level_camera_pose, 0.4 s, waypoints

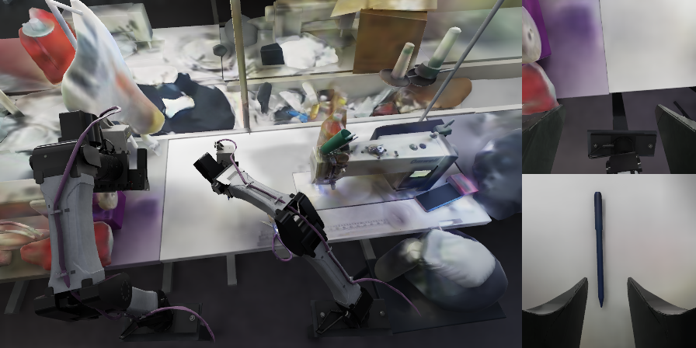R -123 836 522, 0 72 70, 100 -3 3, 38. L -347 595 362, -1 88 48, 100 -1 4, 87. Camera 901, 0 83 56, 100 1 0
R469709381500572570600497503038 L413649341499588548600499504087

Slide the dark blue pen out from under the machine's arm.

R466721386498572569600498505038
